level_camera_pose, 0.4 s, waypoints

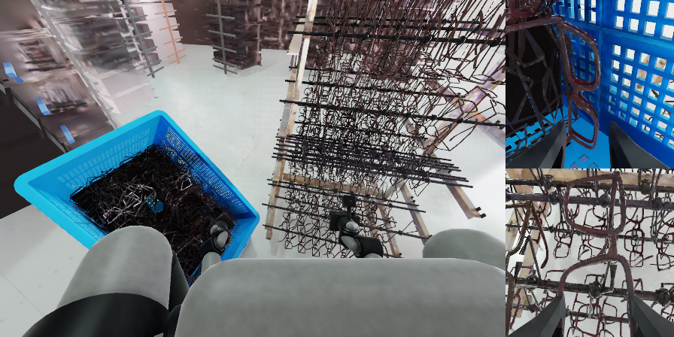R 354 665 381, 8 59 80, 99 1 -11, 39. L -126 731 397, 1 61 79, 77 -52 38, 27. Base. Camera 1238, 0 72 70, 100 0 0
R588666345508559580599501489039 L468683349501561579577448538027 B500500500

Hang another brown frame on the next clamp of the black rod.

R590672346506563577599504489034 L466686359500559581576448538028
